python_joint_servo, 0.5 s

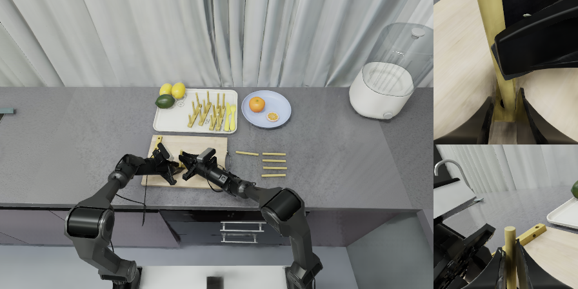R joints 40 114 -64 -21 -48 35, 376 109 97, 55 83 -2, 78 -53 -33, 8. L joints -5 94 -57 -62 43 95, 364 133 34, 37 -60 -71, -85 -52 -1, 18. Camera -137 -38 942, 56 2 -83, 0 -100 -3
right.servo_j([0.702, 1.995, -1.109, -0.366, -0.840, 0.616])
right.gripper.move(0.008)
left.servo_j([-0.086, 1.639, -0.986, -1.081, 0.756, 1.657])
left.gripper.move(0.018)

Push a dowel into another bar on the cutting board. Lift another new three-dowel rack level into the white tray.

right.servo_j([0.706, 2.007, -1.097, -0.345, -0.851, 0.598])
right.gripper.move(0.000)
left.servo_j([-0.088, 1.643, -0.986, -1.074, 0.763, 1.662])
left.gripper.move(0.000)
